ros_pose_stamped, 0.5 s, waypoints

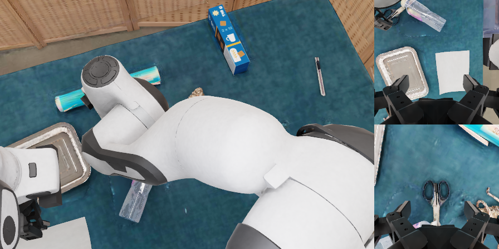R 502 80 84, 0 -1 -100, 53 -85 0, 85. L 325 243 303, -2 -1 -100, -100 3 2, 85. Camera 169 3 995, 33 -8 -94, -23 -97 0
right_pose: {position: {x: 0.5025, y: 0.0797, z: 0.0839}, orientation: {x: 0.961, y: 0.277, z: -0.003, w: 0.003}}
right_gripper: {position: 0.0850}
left_pose: {position: {x: 0.3253, y: 0.2433, z: 0.3029}, orientation: {x: 0.697, y: -0.717, z: -0.003, w: 0.010}}
left_gripper: {position: 0.0849}

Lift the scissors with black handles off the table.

right_pose: {position: {x: 0.5001, y: 0.0807, z: 0.0196}, orientation: {x: 0.960, y: 0.281, z: -0.001, w: 0.002}}
right_gripper: {position: 0.0780}
